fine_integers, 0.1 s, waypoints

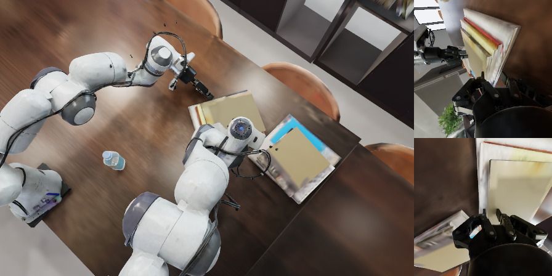R 685 -189 57, 26 8 -96, 54 81 22, 34. L 750 29 41, 4 -91 -42, 27 42 -87, 51. Camera 300 -326 1198, 24 20 -95, 64 -77 0
68520,-18894,5703,8667,27687,2314,3427,74976,2931,4103,3185,24891,-15764,5119

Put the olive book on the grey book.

69152,-17901,6137,8691,27337,3619,3368,74970,2913,4154,3152,24916,-15672,5099
